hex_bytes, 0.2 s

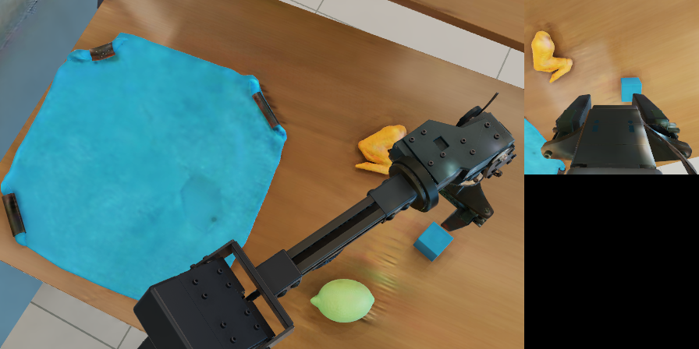R 181 644 228, -1 100 -1, 69 0 -72, 46. Camera 723, 0 93 37, 100 0 0

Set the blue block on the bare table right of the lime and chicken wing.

done
